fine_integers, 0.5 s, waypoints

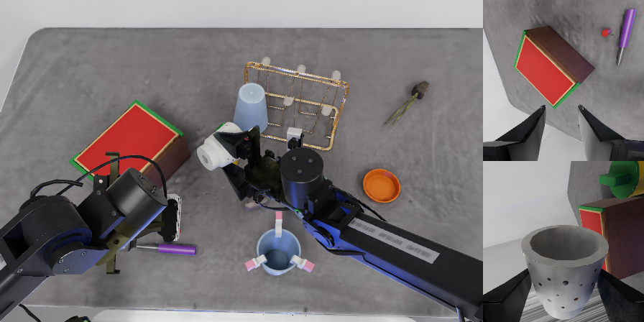R 329 54 238, 58 78 -23, -32 -4 -95, 62. L 217 204 276, 55 15 -82, -84 7 -54, 34. Camera 1 -6 864, 44 3 -90, 2 -100 -3
32855,5434,23828,-16443,7619,-2886,6234,21674,20416,27563,-18088,18492,-3897,3418

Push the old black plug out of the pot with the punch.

33760,290,24625,-17066,4542,-5429,2126,21674,20416,27563,-18114,18484,-3896,3414
